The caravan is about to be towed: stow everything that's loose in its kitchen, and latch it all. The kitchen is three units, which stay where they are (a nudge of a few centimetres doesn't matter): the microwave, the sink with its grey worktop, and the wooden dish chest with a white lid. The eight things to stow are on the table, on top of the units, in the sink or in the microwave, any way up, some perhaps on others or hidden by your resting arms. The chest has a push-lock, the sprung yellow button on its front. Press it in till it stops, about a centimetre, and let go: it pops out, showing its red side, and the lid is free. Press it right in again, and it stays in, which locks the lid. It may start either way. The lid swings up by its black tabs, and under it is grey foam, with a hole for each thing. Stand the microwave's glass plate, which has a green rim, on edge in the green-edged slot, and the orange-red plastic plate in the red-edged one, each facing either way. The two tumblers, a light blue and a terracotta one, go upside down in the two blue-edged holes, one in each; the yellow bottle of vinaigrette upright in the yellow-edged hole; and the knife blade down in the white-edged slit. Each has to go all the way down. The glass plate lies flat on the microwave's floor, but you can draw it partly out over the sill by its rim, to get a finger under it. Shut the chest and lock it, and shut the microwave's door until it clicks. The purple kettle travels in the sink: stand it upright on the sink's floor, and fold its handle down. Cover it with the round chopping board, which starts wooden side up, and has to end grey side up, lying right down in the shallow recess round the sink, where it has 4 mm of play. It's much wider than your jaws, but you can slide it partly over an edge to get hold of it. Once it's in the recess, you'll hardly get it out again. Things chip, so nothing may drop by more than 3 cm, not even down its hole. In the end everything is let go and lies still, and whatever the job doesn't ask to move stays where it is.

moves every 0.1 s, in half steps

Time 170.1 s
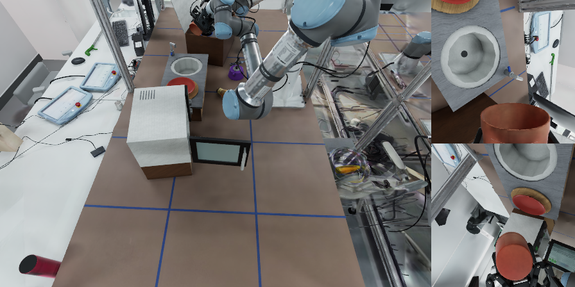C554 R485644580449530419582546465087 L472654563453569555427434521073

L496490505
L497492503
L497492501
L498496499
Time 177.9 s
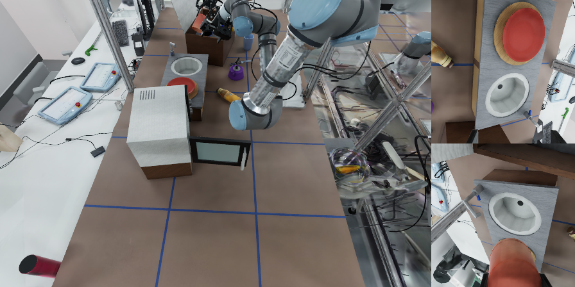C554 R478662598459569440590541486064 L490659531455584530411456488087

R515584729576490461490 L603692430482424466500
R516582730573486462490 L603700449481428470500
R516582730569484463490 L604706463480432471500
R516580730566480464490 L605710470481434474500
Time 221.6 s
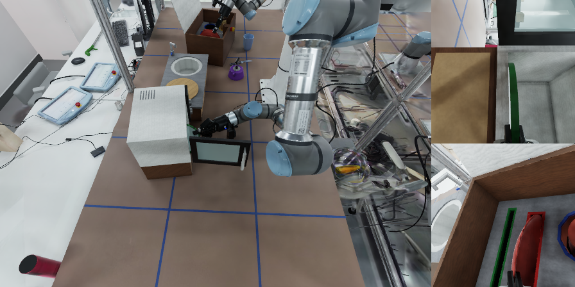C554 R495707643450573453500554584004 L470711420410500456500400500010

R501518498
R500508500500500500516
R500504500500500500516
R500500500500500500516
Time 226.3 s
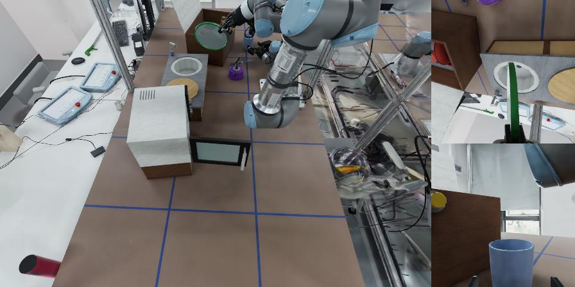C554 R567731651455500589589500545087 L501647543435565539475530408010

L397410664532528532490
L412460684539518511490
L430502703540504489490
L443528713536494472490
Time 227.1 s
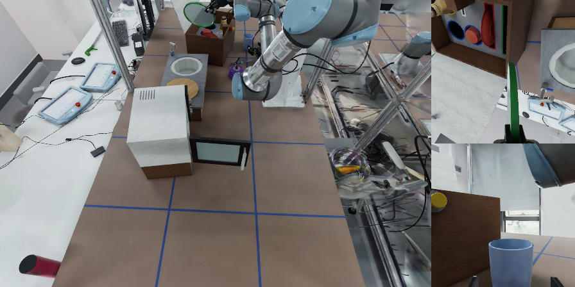C554 R567731651455500589589500545087 L484644591438564546477541412010

L517572704428502475490
L537596693424512475490
L541606665434516477490
L543610641441518480490
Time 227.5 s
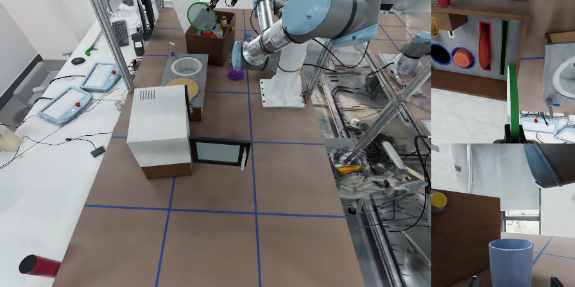C554 R567731651455500589589500545087 L487656614446580525478515404010

L535612603456516485490
L529614574468512488490
L521610546482508492490
L515606526491504496490
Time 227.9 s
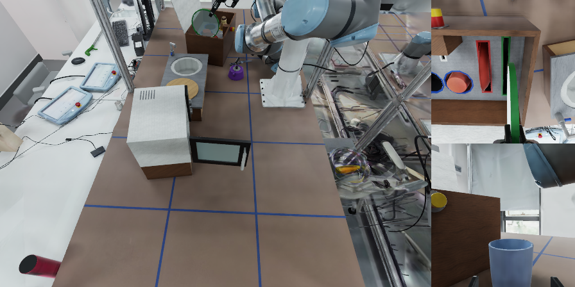C554 R567731651455500589589500545087 L490670624452586515473501404010

L511578516
L509550510
L506526507
L505514504
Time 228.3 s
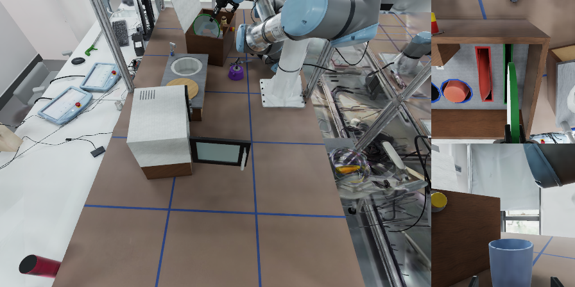C554 R567731651455500589589500545087 L491677626452587514473500404010

L504508502
L504504502
hold
hold
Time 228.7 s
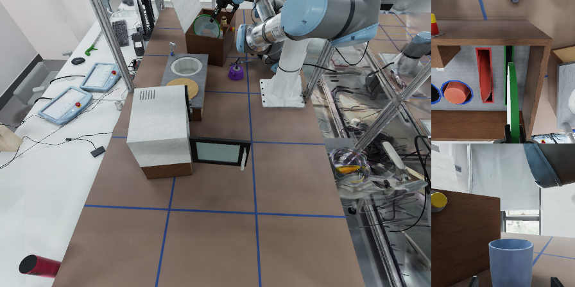C554 R567731651455500589589500545087 L491678626452587514472501404010

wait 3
L498500499
L498502499
L498508499
L497512501
L499516502
L499518502
L500520500
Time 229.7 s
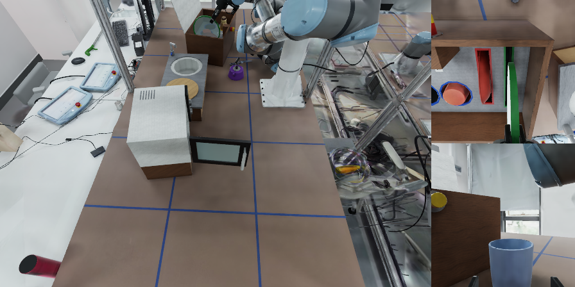C554 R567731651455500589589500545087 L491679626452587514472501404010

L500520500
L500520500
L500520500
L500516500
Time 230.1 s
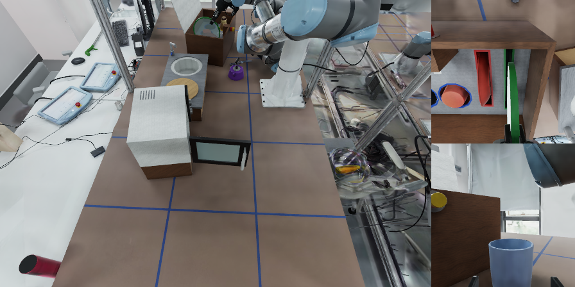C554 R567731651455500589589500545087 L491681626452587514472501404010

L500512500
L500508500
L500504500
hold
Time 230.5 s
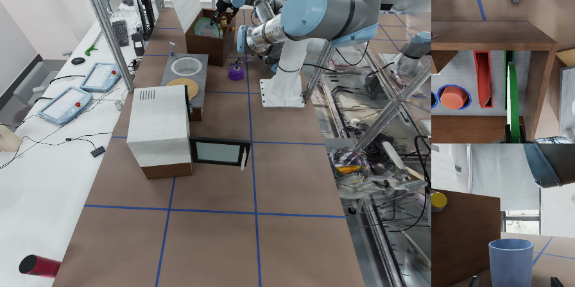C554 R567731651455500589589500545087 L491682626452587514472501404010

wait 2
R487500525 L500508500
R474500550 L499518502
R464502567 L499536502
R459502578 L498550504
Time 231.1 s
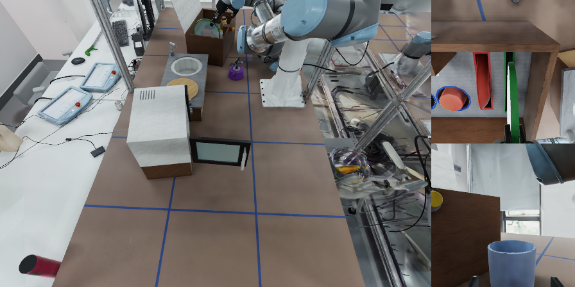C554 R565731655455500589589500545087 L491685626452587514473500404010

R458500580 L499568502
R461500579 L499582502
R469500561 L499594502
R480500541 L502602501
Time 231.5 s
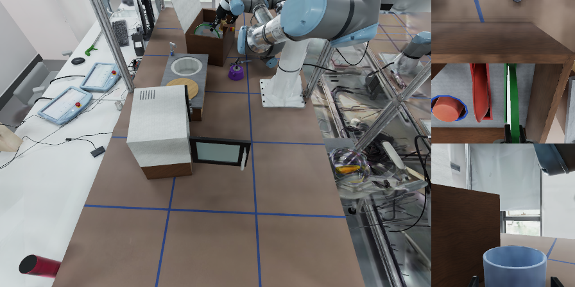C554 R560731664455500589589500545087 L491694626452587514473500404010

R488500523 L502592501
R494500513 L502578501
R498500505 L501558503
L500542504
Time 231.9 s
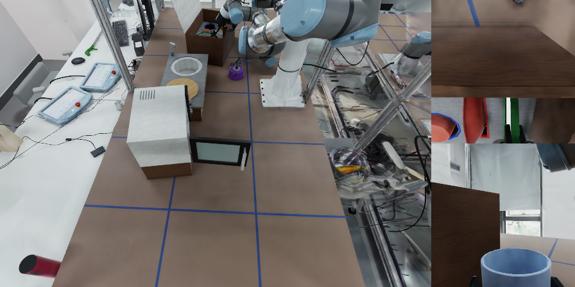C554 R559731666455500589589500545087 L491705626452587514473500404010

L500524504
L499512506
L500502504500500500516
L499496506500500500516
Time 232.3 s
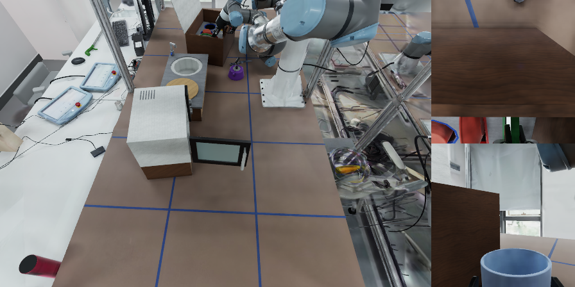C554 R559731666455500589589500545087 L491708626452587514473500404010

L500494504500500500516
L500494504500500500516
L501494503500500500509
R500500500 L500500500
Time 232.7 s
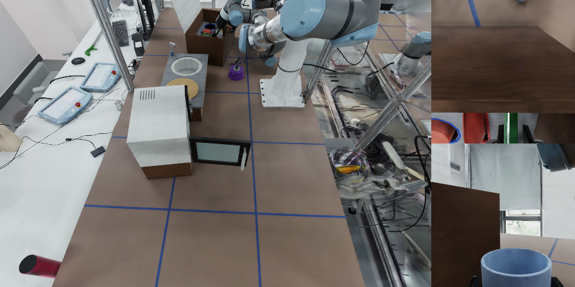C554 R559731666455500589589500545087 L491708627452587514472500404026

hold
hold
hold
R500500500500500500460 L509486500
R500500500500500500460 L516472498
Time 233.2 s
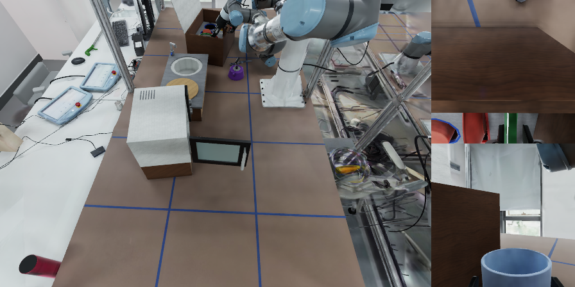C554 R559731666455500589589500545087 L491707627452587514473500404025

R500500500500500500460 L528438495
L540416489
R500500500500500500460 L546402470498524499500
R500500500500500500460 L550394452494548499500
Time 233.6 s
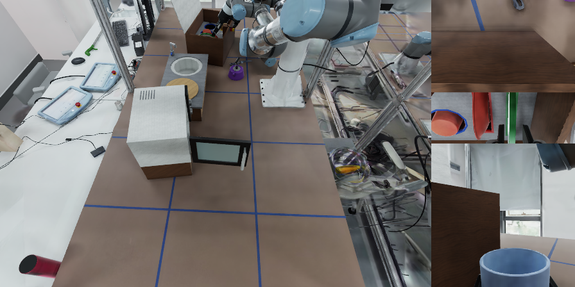C554 R559731666455500589589500545075 L495698626452587515470500405025

R500500500500500500460 L556414427490582498509
R500500500500500500460 L561434407486606498509
L566460391484624497517
L570478380484634497517
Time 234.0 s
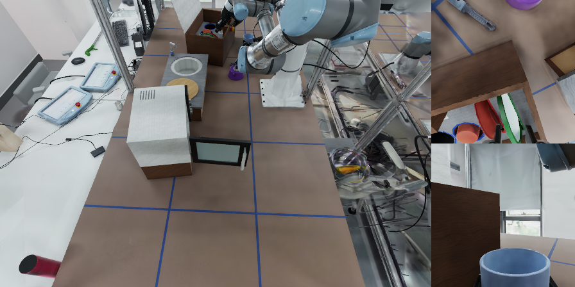C554 R559731666455500589589500545075 L502689616462589527435496424033

L583504371484640497514
L593524364485642495512
L605554356485638494506
L614576351486636492500
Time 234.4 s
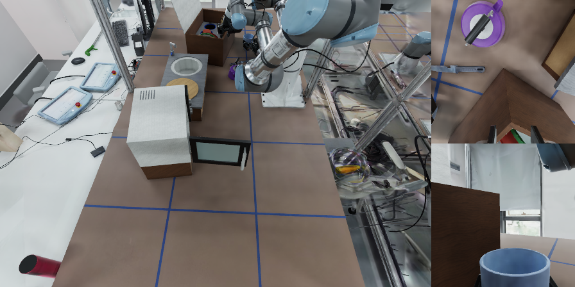C554 R559731666455500589589500545075 L513692601484592537404494473046

L617594355489626491500
L615602358489618491500
L600594378491598491500
L583582397492580492500
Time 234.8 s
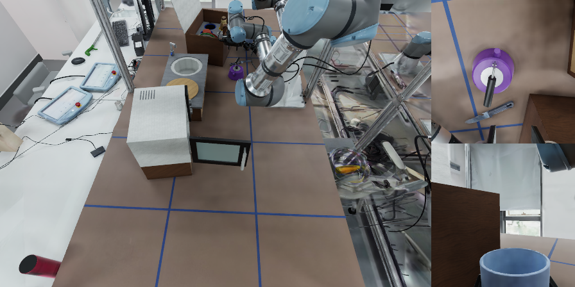C554 R559731666455500589589500545075 L527704585505594535402498522046

L558556427496554494500
L537536455497534497500
L522520475499518497500
L511510485501510498500
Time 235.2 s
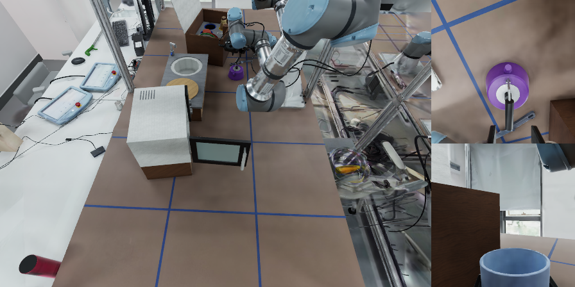C554 R559731666455500589589500545075 L532709578513594531408500539046

L506506492
L504502495
hold
hold
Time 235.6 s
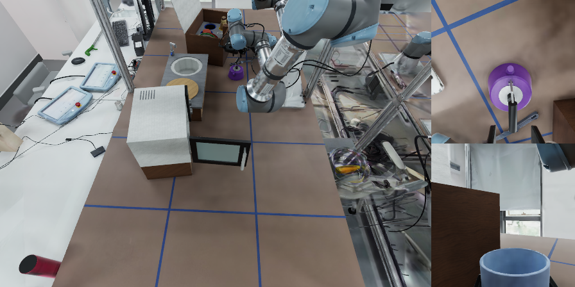C554 R559731666455500589589500545075 L533709577514594532409500540046

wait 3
R500478504498500499490 L499520508497496501500
R499454506495500498490 L498540514497492501500
R499450526481496489490 L500556520497492501500
R500454546467494481490 L507564525
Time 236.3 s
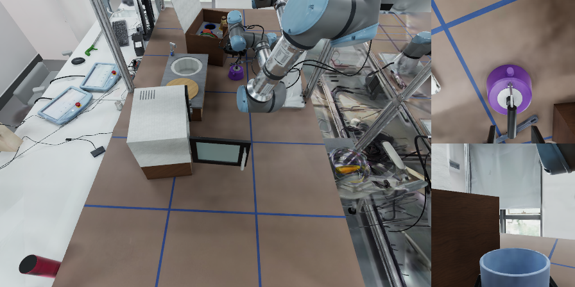C554 R559728667455503589589500545075 L533713578513594531408500538046

R500470555446494469490 L508564526
R500486559428496460490 L511564525
R500500539416500452490 L509548519
R500510520409504449490 L507532514
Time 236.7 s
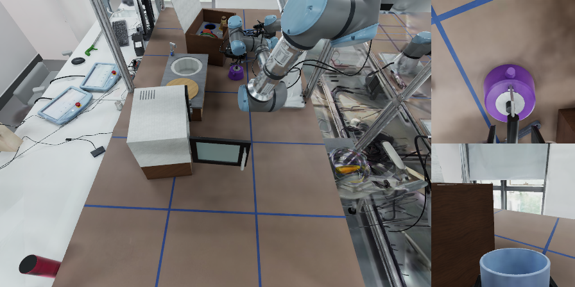C554 R559726675457533584589499546075 L533721580513594531407500537046

R501516494406508445490 L506518511
R499520478405512443490 L505508509
R500526465402512444490 L504502506
R498528460402510446490 L503498503
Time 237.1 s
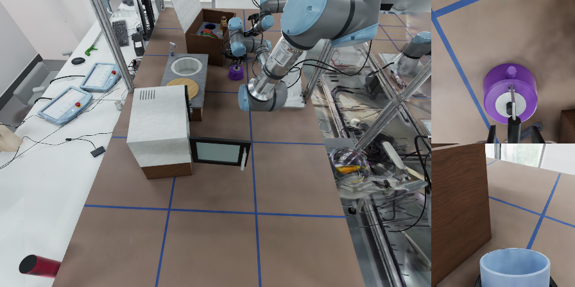C554 R560730674473571565590496542075 L534723582513594531407500537046

R496532459403504453490
R493534462403498462490 L500496500
R491542470418494473490 L499496497
R492550479432494481490
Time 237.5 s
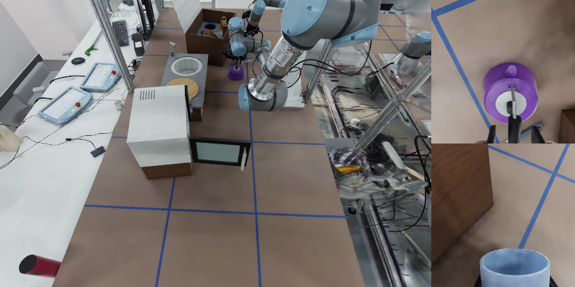C554 R559735669488594532590496543075 L534722582513594531407500537046

R494546489455494489490
R496544494472496494490
R496540498486498498490
R498536499494498499490
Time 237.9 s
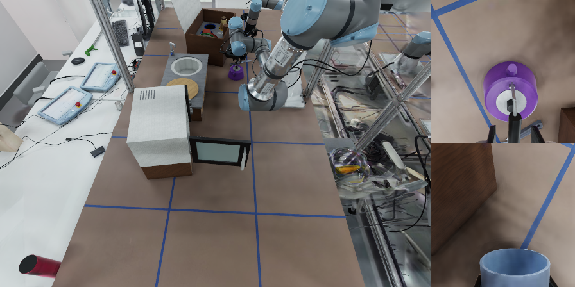C554 R558741668491598518589500545075 L534722582513594531407500537046

R499526497 L496504498
R499518497 L497504497
R499510497498500499514 L498504499
R499506497498500499513
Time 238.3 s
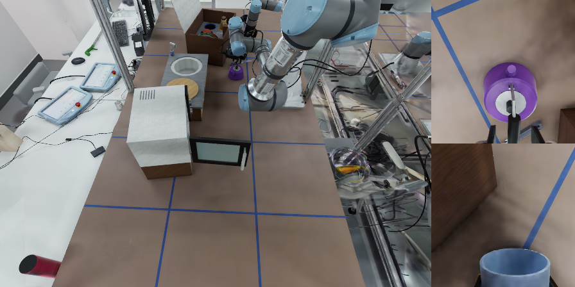C554 R558743668491598517589500545075 L534722582513594531407500537046

R499502497498500499513
R499500497498500499513
R499500497499500502512
hold
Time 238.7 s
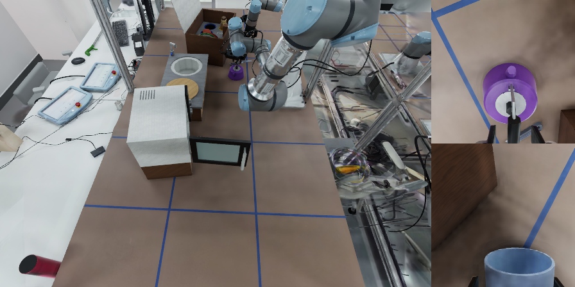C554 R558743668492598516589500545087 L534722582513594531407500537046

hold
hold
hold
hold
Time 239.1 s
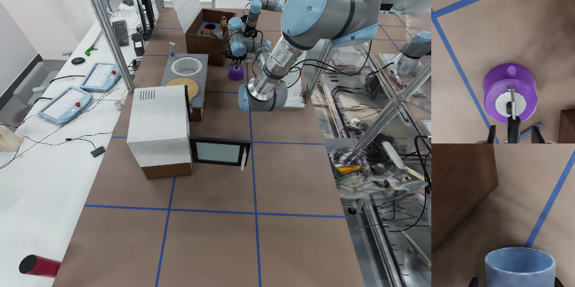C554 R558744668491598516589501545087 L534722582513594531407500537046

hold
hold
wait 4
R501468498 L502498501500500500460
R502436496 L500500500500500500460
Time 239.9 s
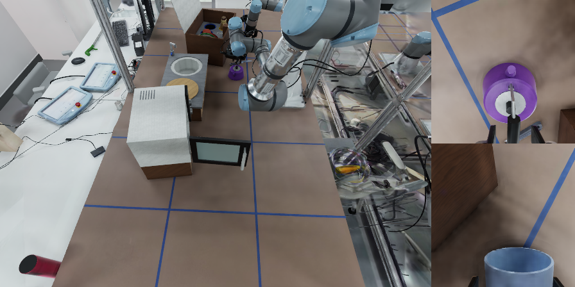C554 R558742668491598517589501545087 L534722582513594531407500537046

R506414485511500505500 L500500500500500500460
R511402474522500510500
R520432459541500520500 L500500500500500500466
R526462446558500528500 L500500500500500500482
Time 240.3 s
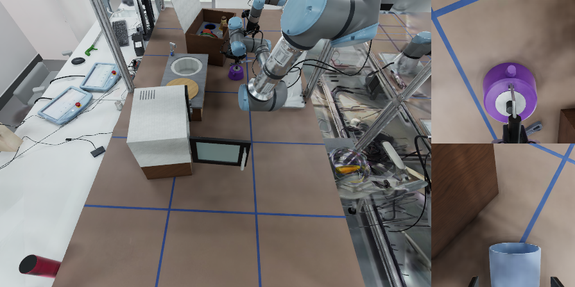C554 R560733666488596525589500545087 L534722582513594531407500537015

R531490435570500535500 L500500500500500500485
R535506426576500540500 L500500500500500500485
R538514418583498545500 L500500500500500500485
R541518411590498549500
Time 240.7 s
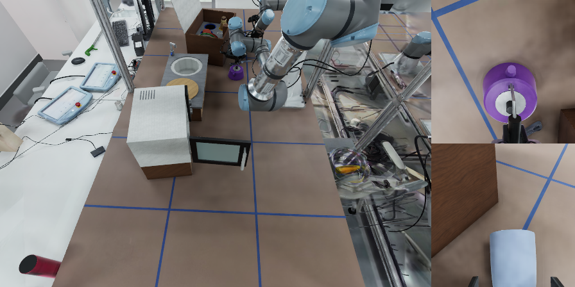C554 R564734659475581553590499544087 L534722582513594531407500537015

R542520409592496549500
R544518406594496550500
R540512410584496543500
R533506421571496538500
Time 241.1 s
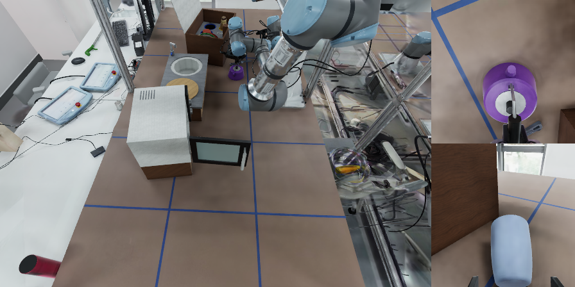C554 R569737650462550577590500544087 L534722582513594531407500537015

R522500440548498525500
R513500460528498515500
R508500477516498509500
R504500486507500503500
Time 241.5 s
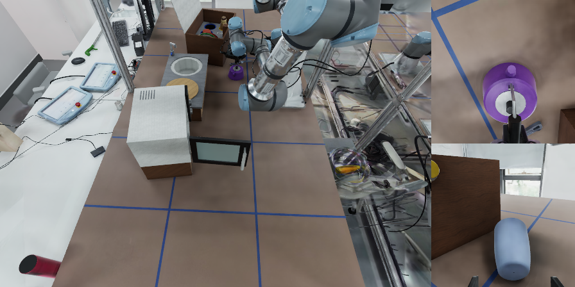C554 R571737644458534584589500545087 L534722582513594531407500537015

R503500493
R502500495
hold
hold
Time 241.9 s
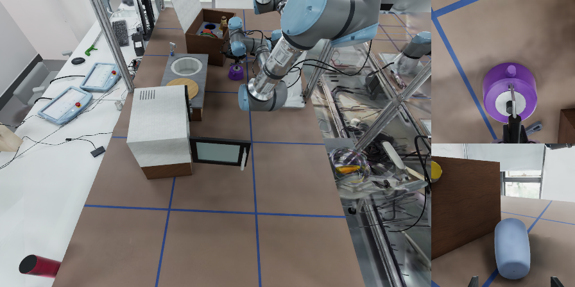C554 R571737643458533584589500545087 L534722582513594531407500537015

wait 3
R491510526 L500478500
R481518553499498502500 L500456500
R471526570 L492424499500498500490
R464528581 L483400499
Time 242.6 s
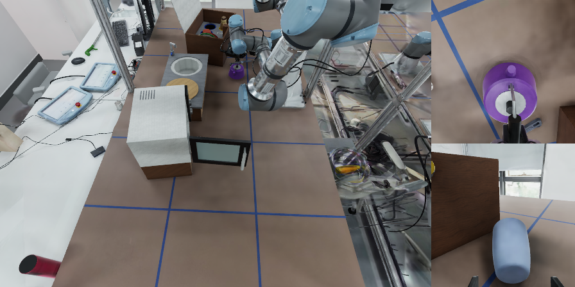C554 R570739648457533584589500545087 L534718582513594531407500537015

R461528579 L446380489500490500490
R462528577 L417370481500484500490
R470522559 L382362470500478500490
R478514540 L359356464503474499490
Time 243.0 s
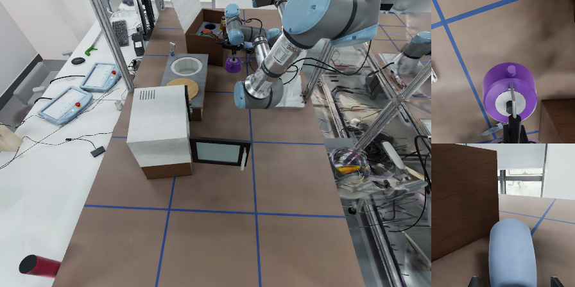C554 R566742656457533584589501545087 L526703580511594532405501532015

R485508524 L339360459503470499490
R492504514 L324364457503466499490
R495502507 L309384457502462501490
R496500505 L298400457500458500490
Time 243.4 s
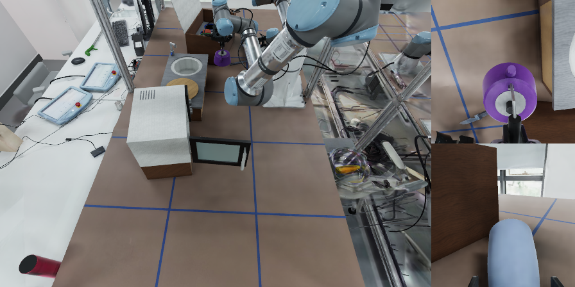C554 R564743659457533584589501546087 L505688575507594534402501519015

R497500503 L287432458500454500490
L280458460500452500490
L278480463499450502490
L277498465499450502490
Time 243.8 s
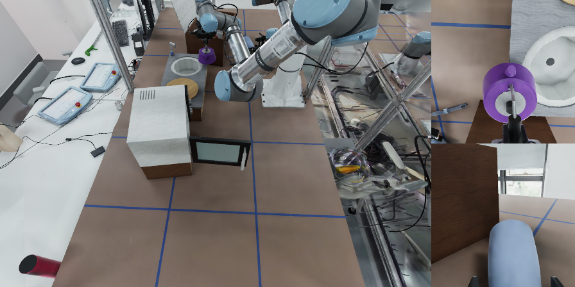C554 R564743659457533584589501546087 L480682570500594534400501499015

L302520469499454502490
L329538472499460502490
L372564478500472500490
L409584484500480500490
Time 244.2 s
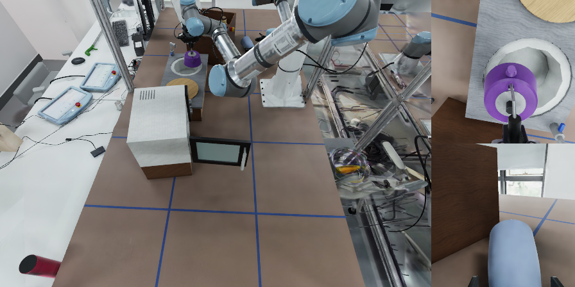C554 R564743659457533584589501546087 L459686567494594533402500483015

L443602490500488500490
L466612494500492500490
L482614496
L494616499
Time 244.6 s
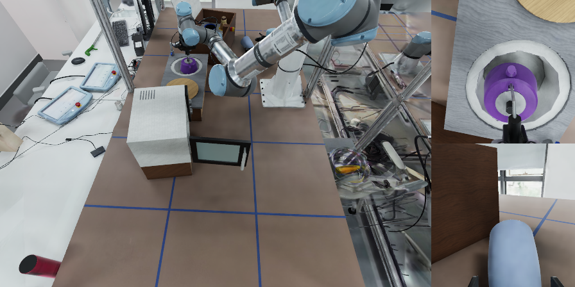C554 R564743659457533584589501546087 L454698567493594533402500479015

L497596497
L498580495
L498560495
L498550495
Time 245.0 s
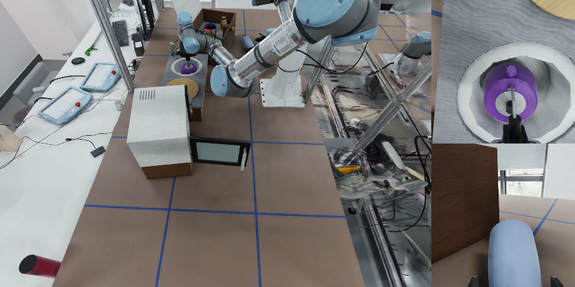C554 R564743659457533584589501546087 L454708567493594533402500478015

L498536495
L498524495
L500516496500500500514
L500510496500500500509
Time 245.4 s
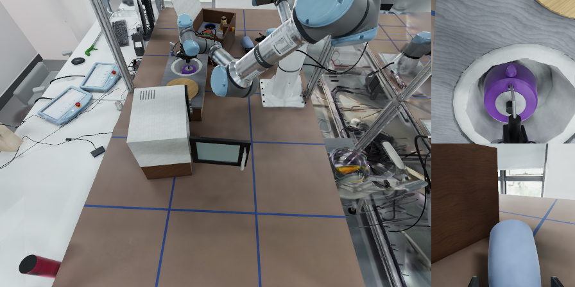C554 R564743659457533584589501546087 L453711567493594533402500478015

L500508496500500500509
L500506496500500500509
L500506496500500500505
L500506496
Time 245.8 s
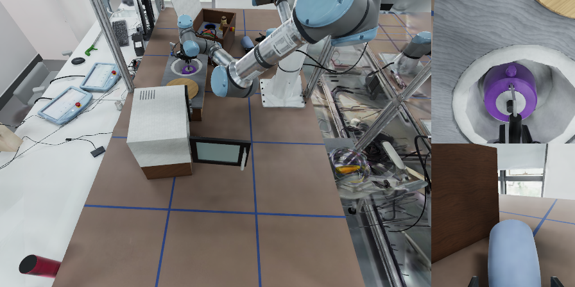C554 R564743659457533584589501546087 L453711567493594533402500478023

L500504496
hold
hold
hold
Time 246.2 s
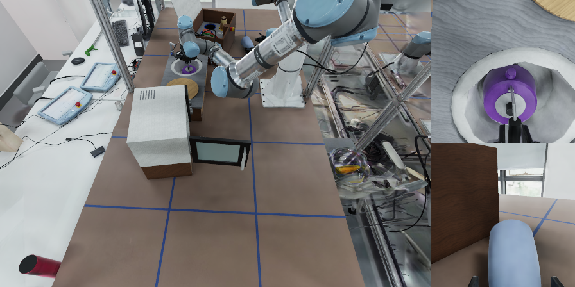C554 R564743659457533584589501546087 L453712566493594533402500478023

hold
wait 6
R500500500500500500460 L489500500
R500500500500500500460 L481502498
R500500500500500500460 L465506495
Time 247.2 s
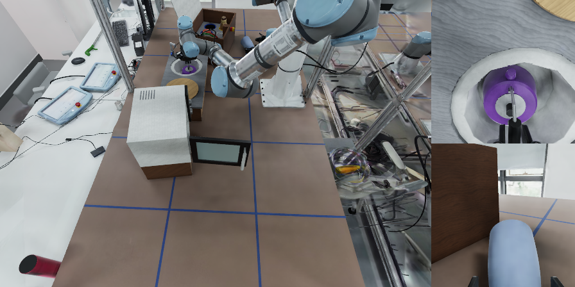C554 R564743659457533584589501546082 L453712566493594533402500478023

L452506494
R500500500500500500460 L442514492
R500500500500500500460 L435522489
R500500500500500500460 L438534488
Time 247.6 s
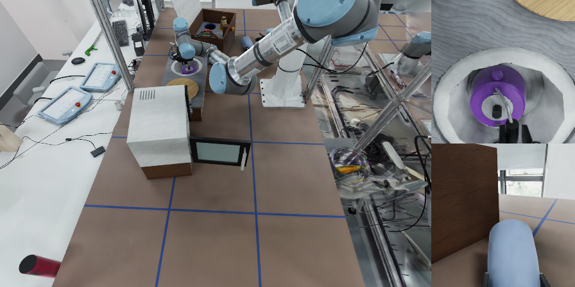C554 R564743659457533584589501546061 L447714565493594533402501478023

R500500500500500500460 L439544489
R500500500500500500460 L452548490
L461548494
L474534495
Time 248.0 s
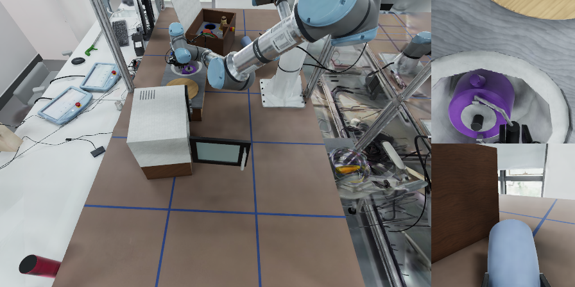C554 R564743659457533584589501546061 L441720564493594533402501478023

L482522496
L487510499
L492504499
L494500499
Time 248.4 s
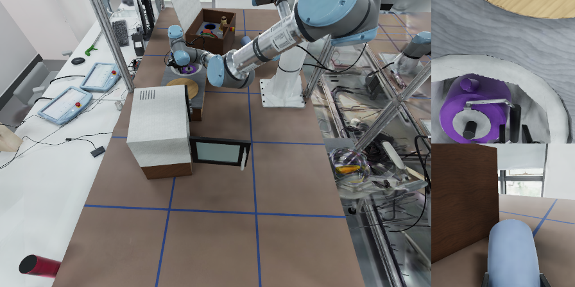C554 R564743659457533584589501546061 L440723563493594533402501478023

L496498500
L497496501
L497496501
hold
